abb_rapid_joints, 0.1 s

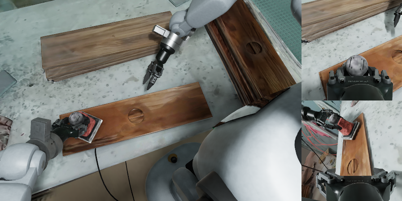R joints -158 -72 58 68 118 -6 -60, 410 9 91, -31 82 -49, 64 -21 -74, 101. L joints 145 1 -73 -109 -62 16 17, 424 296 114, 45 -46 -77, -72 -70 0, 63. Camera 88 198 823, 32 -22 -92, -56 -83 0
T_ROB_R: MoveAbsJ [-157.7,-72.2,57.7,68.0,117.6,-6.3,-60.1], vmax, fine, tool0;
T_ROB_R: g_MoveTo 101.3;
T_ROB_L: MoveAbsJ [145.1,1.0,-72.8,-108.9,-61.5,16.4,17.2], vmax, fine, tool0;
T_ROB_L: g_MoveTo 62.7;

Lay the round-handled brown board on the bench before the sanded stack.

T_ROB_R: g_MoveTo 101.5;
T_ROB_L: MoveAbsJ [145.9,1.8,-72.2,-108.4,-61.9,15.1,16.6], vmax, fine, tool0;
T_ROB_L: g_MoveTo 21.6;
